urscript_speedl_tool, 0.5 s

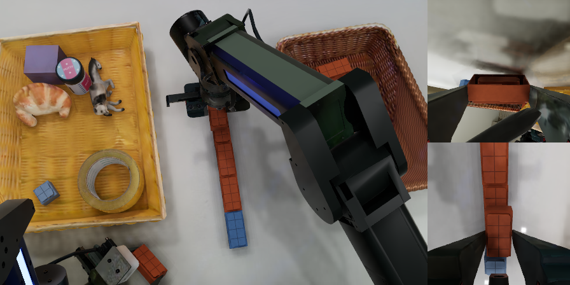R 6 755 263, 0 100 -1, -99 0 -13, 31. L -118 775 -12, 64 60 48, -68 16 71, 63. Camera 802, 0 97 26, 100 0 0

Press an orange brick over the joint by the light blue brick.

speedl(in_tool([0.000, 0.000, 0.000, 0.00, 0.00, 0.00]), a=5) # right
rq_move(255) # right
speedl(in_tool([0.011, 0.004, 0.007, 0.18, -0.32, 0.34]), a=5) # left
rq_move(188) # left
